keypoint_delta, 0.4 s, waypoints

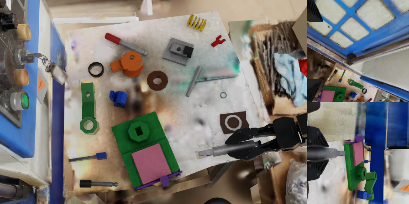R 212 994 258, -91 39 -15, -17 -1 99, 26. L -209 511 -73, -32 84 44, 81 0 59, 108. Camera 1039, 0 93 37, 100 0 0

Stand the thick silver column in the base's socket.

R432400548528548513527538458
